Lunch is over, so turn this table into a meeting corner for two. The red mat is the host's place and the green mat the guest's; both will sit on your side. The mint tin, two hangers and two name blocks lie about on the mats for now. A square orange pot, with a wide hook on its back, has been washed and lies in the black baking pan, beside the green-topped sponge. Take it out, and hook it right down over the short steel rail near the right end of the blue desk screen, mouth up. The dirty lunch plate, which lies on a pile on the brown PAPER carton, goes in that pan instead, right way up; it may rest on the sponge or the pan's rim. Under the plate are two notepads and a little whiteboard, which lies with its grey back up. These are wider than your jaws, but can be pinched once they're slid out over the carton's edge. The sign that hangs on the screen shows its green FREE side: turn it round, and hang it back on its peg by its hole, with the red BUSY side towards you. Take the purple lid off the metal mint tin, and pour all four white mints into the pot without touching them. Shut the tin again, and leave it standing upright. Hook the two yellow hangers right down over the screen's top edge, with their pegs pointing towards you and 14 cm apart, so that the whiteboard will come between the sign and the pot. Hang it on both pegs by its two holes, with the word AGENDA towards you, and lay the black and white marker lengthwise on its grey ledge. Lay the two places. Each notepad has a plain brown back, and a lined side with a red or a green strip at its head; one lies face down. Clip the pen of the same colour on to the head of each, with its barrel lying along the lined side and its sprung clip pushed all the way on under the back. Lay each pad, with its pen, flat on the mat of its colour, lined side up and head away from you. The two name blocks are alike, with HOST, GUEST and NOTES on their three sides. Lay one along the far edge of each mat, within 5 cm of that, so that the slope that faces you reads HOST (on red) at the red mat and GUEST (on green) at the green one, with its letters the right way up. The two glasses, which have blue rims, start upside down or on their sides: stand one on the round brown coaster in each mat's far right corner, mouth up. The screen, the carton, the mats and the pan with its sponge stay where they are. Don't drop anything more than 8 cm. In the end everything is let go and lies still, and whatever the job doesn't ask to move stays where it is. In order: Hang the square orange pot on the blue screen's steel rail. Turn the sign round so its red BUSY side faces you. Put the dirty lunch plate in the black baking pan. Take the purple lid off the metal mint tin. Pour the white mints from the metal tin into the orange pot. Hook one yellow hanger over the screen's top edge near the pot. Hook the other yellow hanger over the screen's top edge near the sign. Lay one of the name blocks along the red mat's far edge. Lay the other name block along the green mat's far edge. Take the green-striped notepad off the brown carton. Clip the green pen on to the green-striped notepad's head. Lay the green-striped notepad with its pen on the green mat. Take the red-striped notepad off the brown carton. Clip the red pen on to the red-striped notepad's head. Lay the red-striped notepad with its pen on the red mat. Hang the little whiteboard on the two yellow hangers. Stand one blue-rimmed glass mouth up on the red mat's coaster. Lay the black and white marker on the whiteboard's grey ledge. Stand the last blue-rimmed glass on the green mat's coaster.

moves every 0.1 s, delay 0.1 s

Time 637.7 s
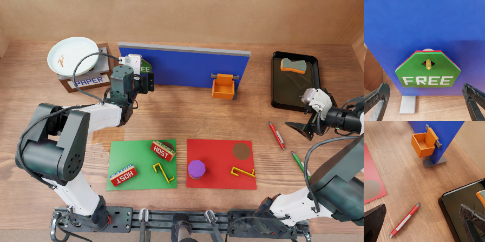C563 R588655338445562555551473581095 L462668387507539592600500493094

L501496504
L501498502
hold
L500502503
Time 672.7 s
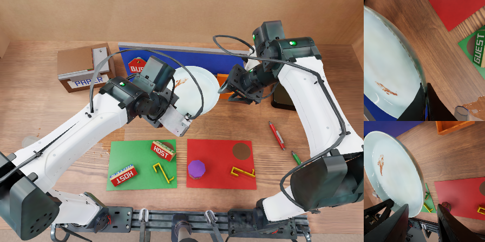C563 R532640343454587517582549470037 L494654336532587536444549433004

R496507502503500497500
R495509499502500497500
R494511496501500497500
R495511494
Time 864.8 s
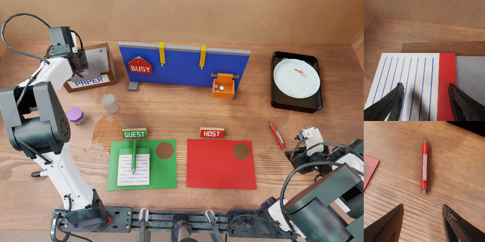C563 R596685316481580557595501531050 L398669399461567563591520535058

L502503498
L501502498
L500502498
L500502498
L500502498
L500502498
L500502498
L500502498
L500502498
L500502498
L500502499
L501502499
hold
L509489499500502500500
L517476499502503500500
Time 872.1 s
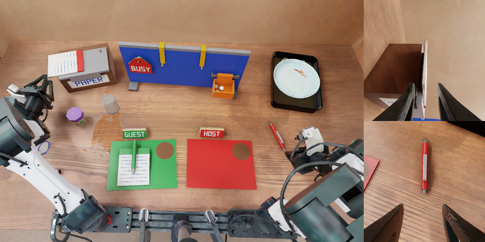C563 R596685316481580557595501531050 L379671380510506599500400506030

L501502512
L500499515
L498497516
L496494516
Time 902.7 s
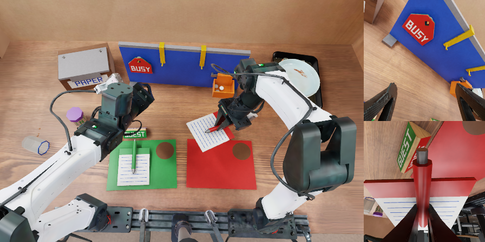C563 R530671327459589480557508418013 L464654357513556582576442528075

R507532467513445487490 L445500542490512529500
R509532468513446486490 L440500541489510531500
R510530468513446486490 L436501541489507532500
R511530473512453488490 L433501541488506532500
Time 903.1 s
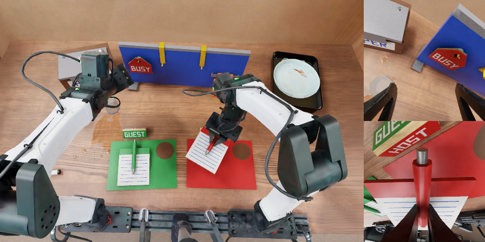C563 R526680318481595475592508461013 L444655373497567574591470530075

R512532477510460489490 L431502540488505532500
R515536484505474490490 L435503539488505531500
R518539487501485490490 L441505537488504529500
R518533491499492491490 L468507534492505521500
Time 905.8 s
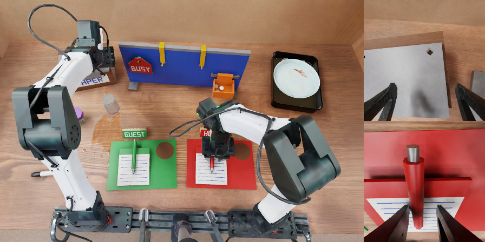C563 R529695311499598480600500495035 L424667400474573564596514523075

R495477518505504505500 L500506502
R493473521507503505500 L500507502
R493471516505502505500 L500507503
R493467515505501504500 L500507502
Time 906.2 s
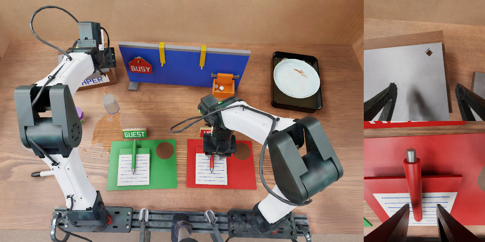C563 R530690312499598480600500494035 L423669401474572564596514523075

R493467516505501505500 L500507502
R494469515506501505500 L500505501
R494473514505501505500 L500505501
R495475513505501504500 L500504500
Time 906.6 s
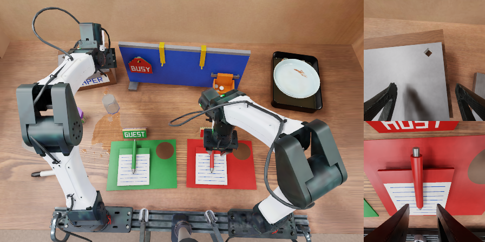C563 R530684314498598480600500494035 L423670401474573564596514523075

R494477513505501504500 L500504500
R494480512505502504500 L500503500
R495483509503501503500 L500505500
R496484505502500502500 L500506501
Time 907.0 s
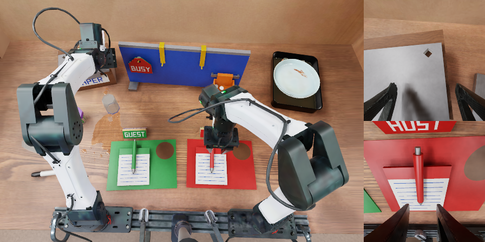C563 R530681314499598480600500494035 L423671402474572564596514523075

R496485503501499502500 L500507501
R495487505 L500506501
R494488508503500503500 L500504500
R493488509503501503500 L500503499
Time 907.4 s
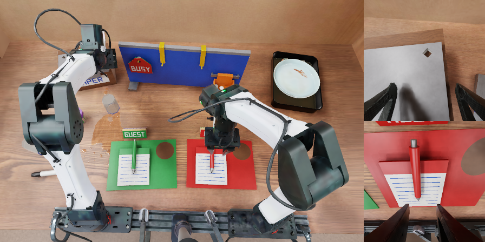C563 R531680312500597477600499495035 L423672402474572564596514523075

R493489509503501503500 L500502500
R493489509503501503500 L500502500
R494490508503501503500 L500502500
R495492506502501503500 L500502499
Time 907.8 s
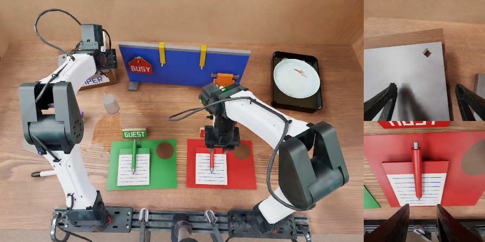C563 R530679314499598479600500495035 L423672402474573564596514523075

R497495503
R498497501
R498498500
R499498500
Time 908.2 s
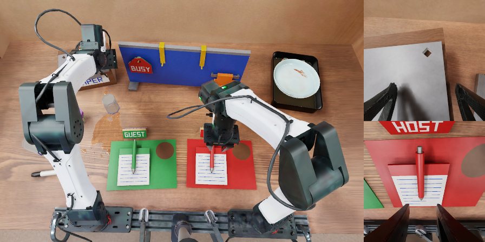C563 R529678315499598480600500495035 L423672402474573564596514523075

R499498500
R499498500 L497501499
L494501498499499500500
L492501498
L492501498499499500500
L489501497499498500500
L487501497
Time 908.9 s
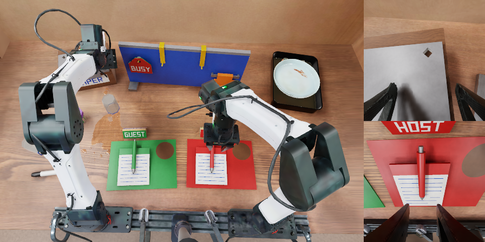C563 R529677315498598480600501495035 L423672402474573564596514523075

L486501497499497500500
L489501497
L489501497
L488501497
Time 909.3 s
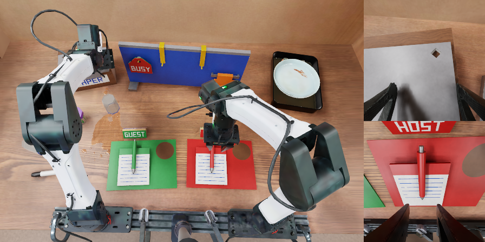C563 R529677315498598480600501494035 L420672402473573563596514525075

L487501497499498500500
L485501496499497500500
L485501496499497500500
L485501496499497500500
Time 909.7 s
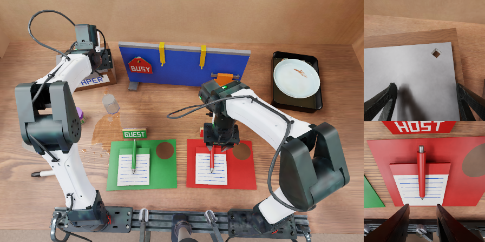C563 R529677315498598480600501494035 L418672402472573563596514526075

L485501496499497500500
L484501496499497500500
L485501496499497501500
L484501495499497501500
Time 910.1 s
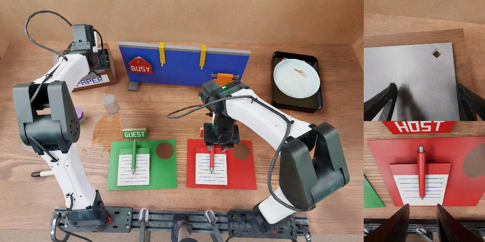C563 R529677315498598480600501494035 L416672401471573562595514527075

L484501495499497501500
L485501495499497501500
L484501495499496501500
L484502495499496501500
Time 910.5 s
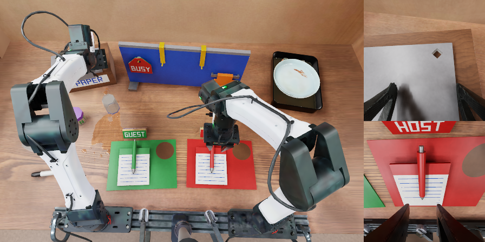C563 R529677315498598480600501494035 L413672401470573562595514529075

L484501495499496501500
L483501494499496501500
L482501494499496501500
L483502494499496501500
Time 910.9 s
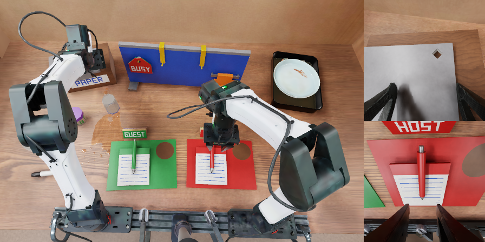C563 R529677315498598480600501494035 L411672400469573562594514530075

L488502495499497501500
L494502497
L495502497
L495502497
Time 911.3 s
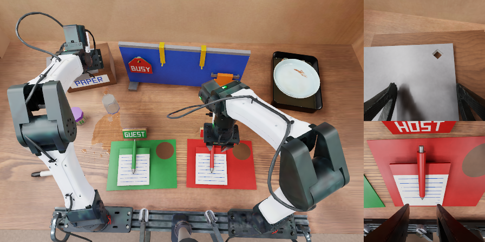C563 R529677315498598480600501494035 L410672400469573561594514531075

L494502497
L495501497
L495501497
L495502497
L496501498
L497502498
L498502498
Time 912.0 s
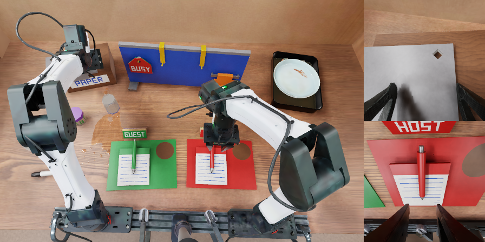C563 R529677315498598480600501494035 L409672400467572561593515532075

L498501499
L498502499
L499501499
hold
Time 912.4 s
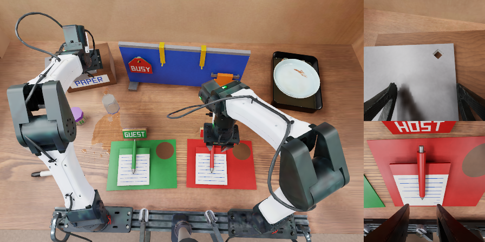C563 R529677315498598480600501494035 L408672400467572560593516533075

hold
hold
L509488499502502499500
L518475499504502499500
L521468495503502499500
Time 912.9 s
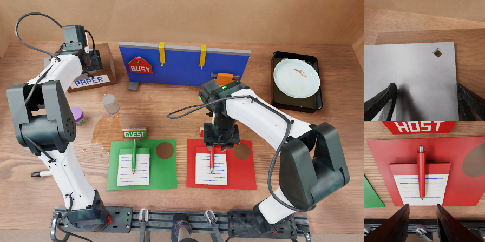C563 R529677315498598480600501494035 L408673399467574559593516533075

L522459493504501499500
L514463484507498492500
L503468476509494485500
L492473469515489474500
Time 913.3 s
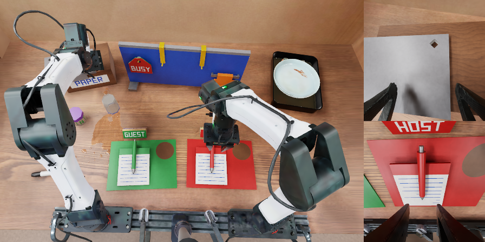C563 R529677315498598480600501494035 L410668394468575557593512535075

L482479468519484466500
L481482470523482461500
L487481473525483458500
L491482474525484456500
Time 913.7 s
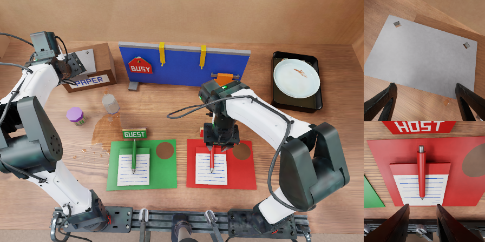C563 R529677315498598480600501494035 L397666382478575563580477556075

L492483476526485456500
L492487479526485456500
L493490480525486455500
L494498481524486454500
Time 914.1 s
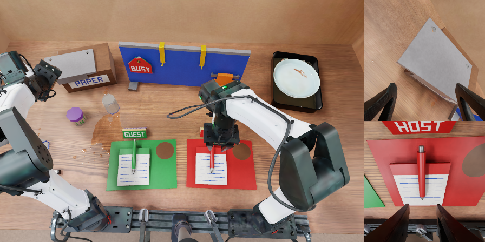C563 R529677315498598480600501494035 L385666374490565575547437562075

L494505482523486454500
L493497488520490462500
L492491495518493470500
L502491501512498480500
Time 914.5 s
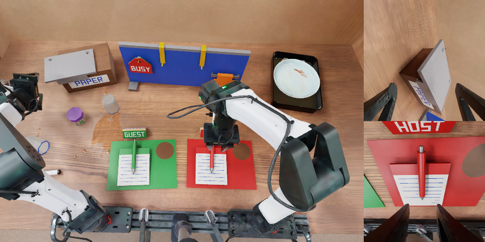C563 R529677315498598480600501494035 L374665369494550586509414551075

L511495502507502487500
L516499502504505492500
L515500502503505495500
L513500502503505496500
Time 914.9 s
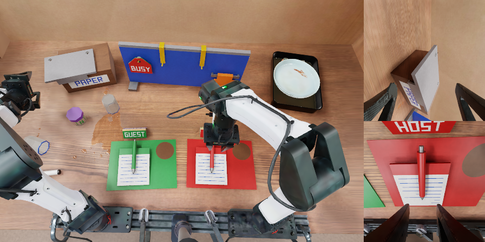C563 R529677315498598480600501494035 L374663369496547588501412547075

L512501501502504497500
L511500501502504498500
L508500501501503499500
L505498501
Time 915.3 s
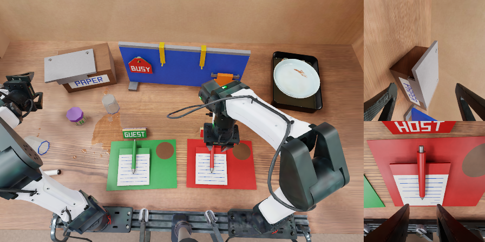C563 R529677315498598480600501494035 L376664369500546589499411546075

L502498501
L501498500
hold
hold
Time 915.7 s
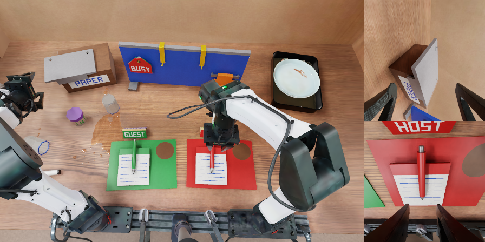C563 R529677315498598480600501494035 L377664369501546589500411546075

L500498500
L500498500
L499498500
L499498500
L499498500
L499498500
L499498500
L499498500
L499498500
L499498500
L499498500
L500498500
L500502501507501500460
L500506502513502500460
L504518501519505496475
L506533499520507491494
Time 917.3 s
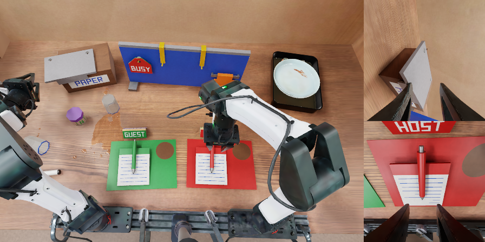C563 R529677315498598480600501494035 L376658372499527596511404527033

L508545498517508486500
L510546500514509484500
L510531512508508486500
L509521522503507488500
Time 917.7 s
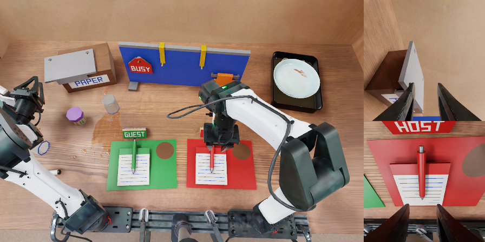C563 R529677315498598480600501494035 L377667373506505600509400504030

L505514515500504491500
L504514506499503493500
L501516499498501494500
L501516499498501495500
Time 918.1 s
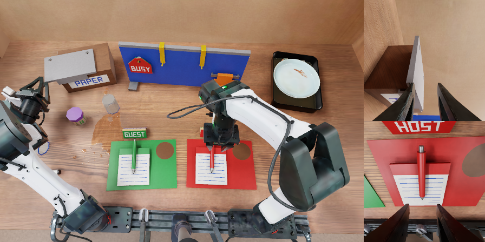C563 R529677315498598480600501494035 L378669375508504600504400503030

L502515500498502495500
L502515500498502495500
L502515500498502495500
L502514500498501495500
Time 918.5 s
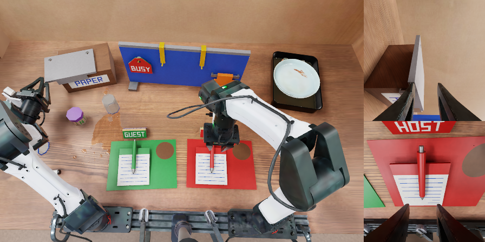C563 R529677315498598480600501494035 L378670375509504600503400504030

L501510501498501496500
L501504501
L500502501
hold
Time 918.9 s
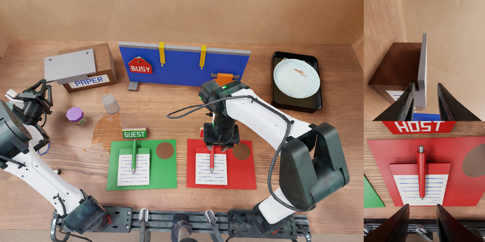C563 R529677315498598480600501494035 L379672375510505599500400505030

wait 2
L499498501
L499498501
L499498501
hold
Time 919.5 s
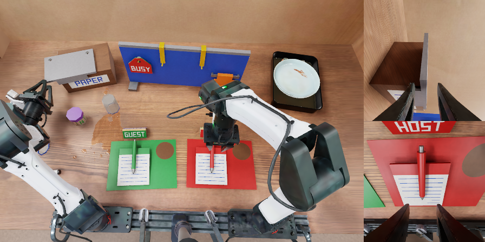C563 R529677315498598480600501494035 L379673375510505599499400505030

L499499502
L500499503
L500499503
hold
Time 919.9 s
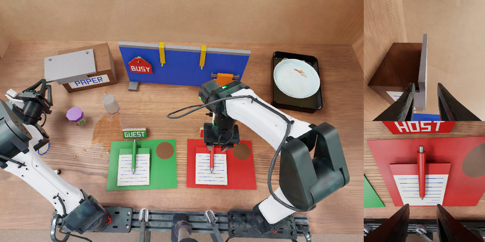C563 R529677315498598480600501494035 L378672376510505599499400505030

hold
hold
L500502505
L500502509
L501503513
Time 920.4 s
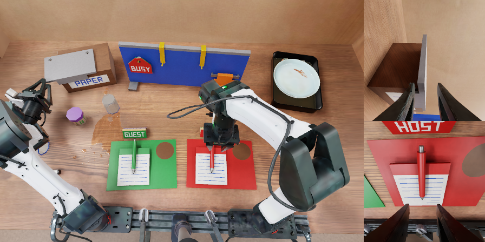C563 R529677315498598480600501494035 L378672377511505599500400505030

L501503514
L499502513
L498502511
L498502510
